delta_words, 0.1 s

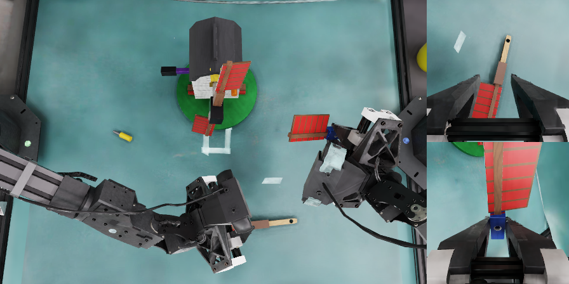R 186 597 145, -27 68 68, 25 -63 74, 15. L 43 688 12, 70 71 10, 33 -19 -93, 35. Camera 786, -2 98 22, 100 2 0

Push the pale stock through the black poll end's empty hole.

R right 4 down 7 near 16 tipnear 9 cw 4 tipleft 6 close 15 L right 7 down 23 near 10 tipaway 7 cw 9 close 1
